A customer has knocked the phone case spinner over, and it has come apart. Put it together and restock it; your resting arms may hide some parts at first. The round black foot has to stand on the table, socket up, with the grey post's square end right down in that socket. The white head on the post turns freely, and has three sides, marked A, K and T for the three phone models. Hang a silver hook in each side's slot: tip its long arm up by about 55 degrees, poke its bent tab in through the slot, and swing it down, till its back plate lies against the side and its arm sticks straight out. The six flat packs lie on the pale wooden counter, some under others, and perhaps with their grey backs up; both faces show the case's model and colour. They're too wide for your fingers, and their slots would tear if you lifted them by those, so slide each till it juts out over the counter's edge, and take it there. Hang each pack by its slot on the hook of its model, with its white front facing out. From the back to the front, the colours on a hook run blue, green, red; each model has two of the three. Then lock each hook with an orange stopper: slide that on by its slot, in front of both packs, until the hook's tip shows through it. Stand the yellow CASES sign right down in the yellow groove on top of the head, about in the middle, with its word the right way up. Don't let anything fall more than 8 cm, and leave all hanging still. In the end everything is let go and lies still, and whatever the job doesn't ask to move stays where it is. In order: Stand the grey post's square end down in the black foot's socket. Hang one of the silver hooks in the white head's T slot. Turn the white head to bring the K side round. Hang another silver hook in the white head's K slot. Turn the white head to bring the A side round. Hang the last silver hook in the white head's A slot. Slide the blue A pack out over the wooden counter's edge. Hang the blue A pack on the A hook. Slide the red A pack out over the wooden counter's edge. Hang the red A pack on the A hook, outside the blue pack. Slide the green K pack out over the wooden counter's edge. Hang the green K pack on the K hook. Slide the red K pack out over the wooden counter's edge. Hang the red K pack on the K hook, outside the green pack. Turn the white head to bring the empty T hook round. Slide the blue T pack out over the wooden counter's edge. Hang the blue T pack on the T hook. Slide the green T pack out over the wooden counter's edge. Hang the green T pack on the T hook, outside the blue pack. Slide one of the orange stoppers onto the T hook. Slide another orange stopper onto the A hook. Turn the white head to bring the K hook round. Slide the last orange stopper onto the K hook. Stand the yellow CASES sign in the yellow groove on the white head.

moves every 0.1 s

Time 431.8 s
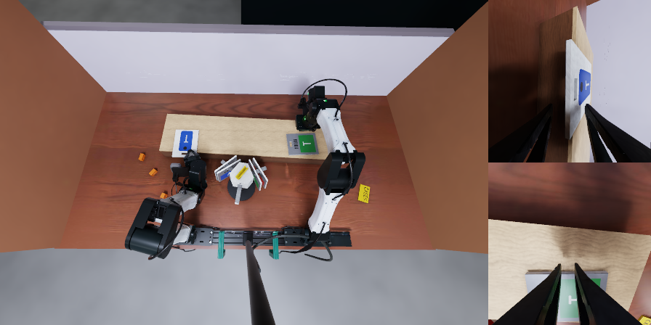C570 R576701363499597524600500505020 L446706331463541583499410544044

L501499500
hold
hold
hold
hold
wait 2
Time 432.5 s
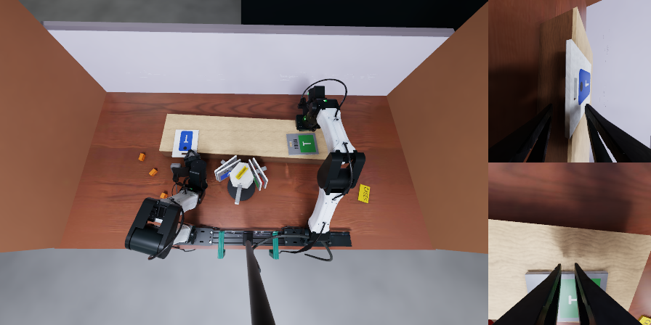C570 R576701363499597524600500505020 L446706331462541583499410544044

hold
hold
hold
L500499501501501500460
L500499500500500500460
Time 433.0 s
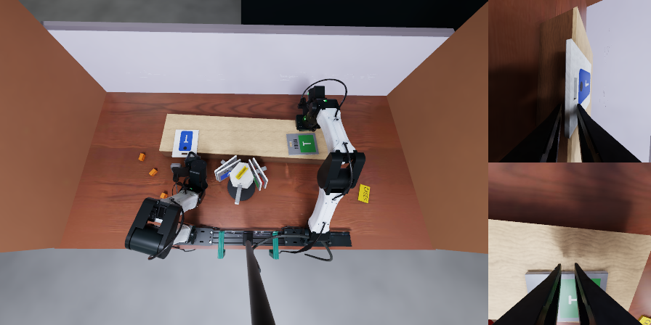C570 R576701363499597524600500505020 L446704332462539584498409542016

L500500500500500500480
L500510495496502501489
L500511494496502501489
L500511494495502501489
L500511494495502501490
L500511494496502501490
L500504494496502501490
L501498493495502501490
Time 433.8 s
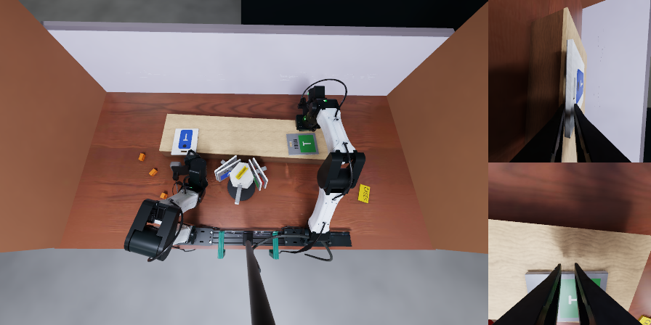C570 R576701363499597524600500505020 L446701333462538584498408540011

L501487495496502501490
L501482497497502501490
L501478501497502501491
L501477503497502501492
L503474503497503501494
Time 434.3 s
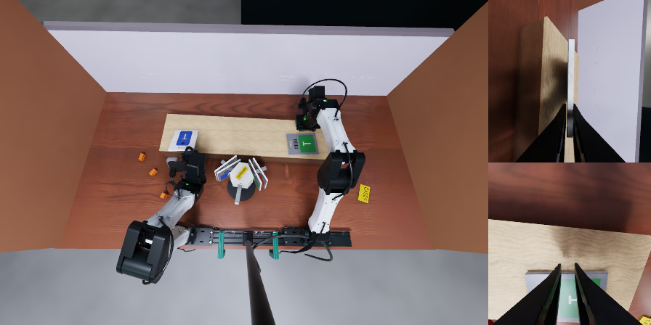C570 R576701363499597524600500505020 L446692333461541583499410544007

L505468504499505502494
L515460504501510504494
L523455505502515506494
L533456502501520510494
L537459500500523512494
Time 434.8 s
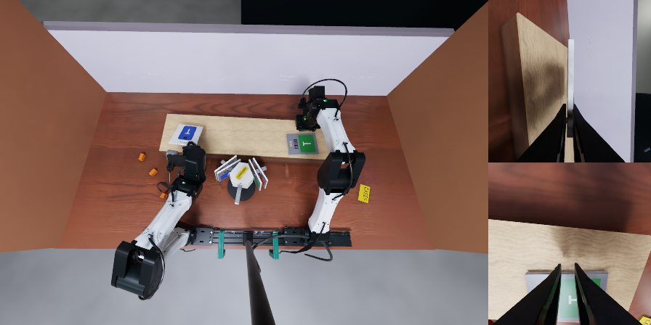C570 R576701363499597524600500505020 L454678333470541586511412546007

L527471500500518510494
L515482501501511506494
L506492501501506504494
L505495500501504502494
L504495500501503501494
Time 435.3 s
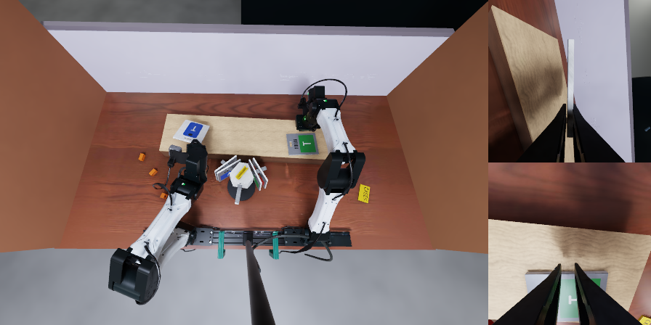C570 R576701363499597524600500505020 L458674333477540589521413545007

L503495501501503500494
L502494501
L502494501
L502494501
L502494501
L502494501
L502494501
L501494501
L502494501
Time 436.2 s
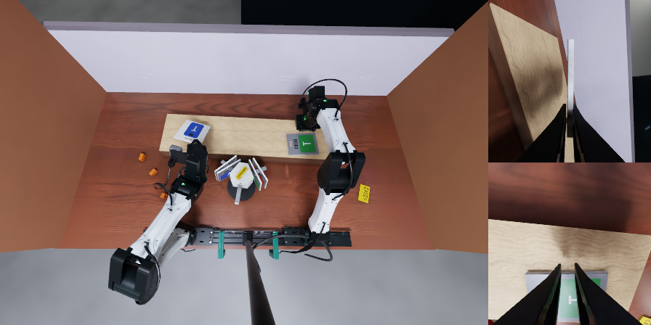C570 R576701363499597524600500505020 L459674333478540589522413545007

L501494501
L501494501
L501494501
L501494501
L501494500
L501494501
L500494501
L500495501
L500495501
L500495501
L500495501
L501496500
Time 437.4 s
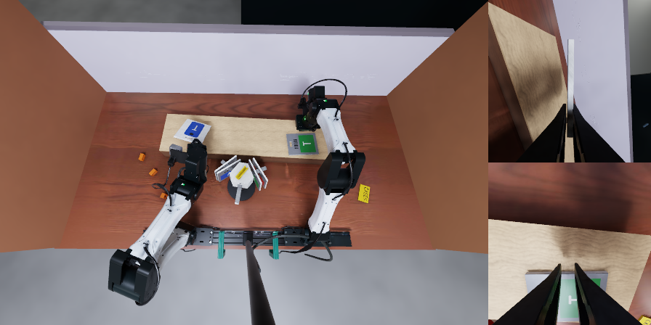C570 R576701363499597524600500505020 L459673333479540589522413544007

L512487496501507505494
L523477492500514509494
L532468489501520512494
L534464487502522514494
L534467483502523515494
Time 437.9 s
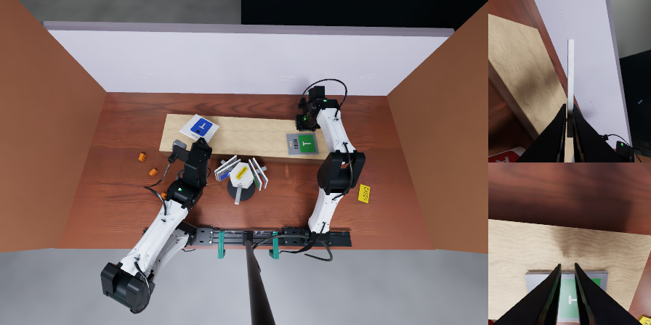C570 R576701363499597524600500505020 L468662329492537593540416537007

L532469481502523516494
L531470478503523516494
L529470476504523517494
L527471473505523517494
L525471472505523517494
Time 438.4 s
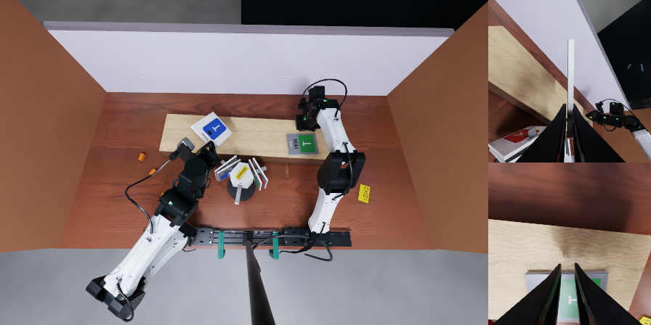C570 R576701363499597524600500505020 L479649319514533593564425517007

L522472470506523516494
L521472469507523516494
L519475467508523516494
L518477467508523516494
L518485469507523517494
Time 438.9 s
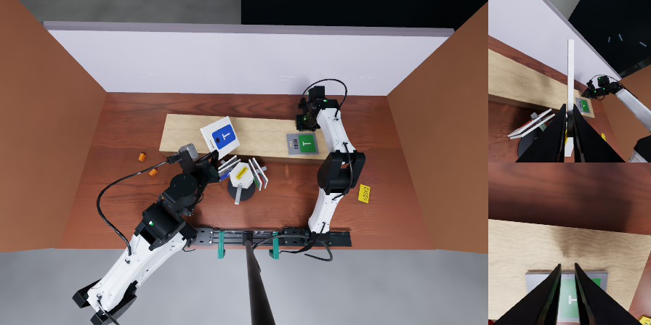C570 R576701363499597524600500505020 L485637305535529589578439490007

L519491472506523517494
L520498474506523518494
L521503475505523518494
L520505474505523518494
L518503474506523517494
